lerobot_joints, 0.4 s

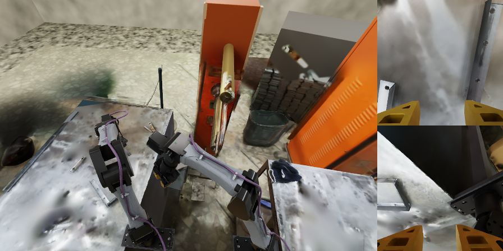R joints 60 122 125 -81 -17 106, 177 189 182, -16 32 -93, -69 -71 -12, 23. L joints 31 118 93 -55 -7 -31, 358 472 65, 9 19 -98, 90 -44 0, 30. Camera -94 67 852, 65 4 -76, 9 -100 2
{"right_j1.pos": 60.5, "right_j2.pos": 122.3, "right_j3.pos": 125.4, "right_j4.pos": -81.0, "right_j5.pos": -17.2, "right_j6.pos": 105.7, "right_grip.pos": 25, "left_j1.pos": 31.3, "left_j2.pos": 117.9, "left_j3.pos": 93.3, "left_j4.pos": -55.3, "left_j5.pos": -6.5, "left_j6.pos": -31.4, "left_grip.pos": 33}

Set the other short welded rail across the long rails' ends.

{"right_j1.pos": 60.5, "right_j2.pos": 122.3, "right_j3.pos": 125.4, "right_j4.pos": -81.0, "right_j5.pos": -17.2, "right_j6.pos": 105.7, "right_grip.pos": 25, "left_j1.pos": 30.0, "left_j2.pos": 121.8, "left_j3.pos": 97.8, "left_j4.pos": -53.3, "left_j5.pos": -6.4, "left_j6.pos": -25.0, "left_grip.pos": 34}
